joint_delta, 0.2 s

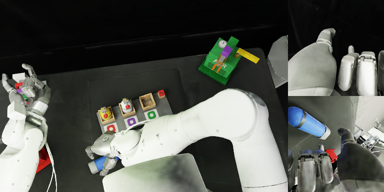R joints 108 -1 -40 99 -47 -14 -23, 275 164 79, -38 25 -89, -88 -39 27, 58, tips -59 -61 202, -56 -129 201, -27 -76 100, -7 -79 93, 14 -82 85. L joints 29 -50 65 95 90 -5 10, 588 363 263, 82 39 41, 54 -77 -34, 54, tips -52 64 198, -50 128 198, -26 77 98, -6 78 94, 16 80 88. Camera 170 25 1028, 32 -6 -94, -18 -98 0

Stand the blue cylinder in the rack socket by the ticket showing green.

R524537451494546462455503t500500500i500500500l500500500 L500500500500500500500502t500500500i500500500
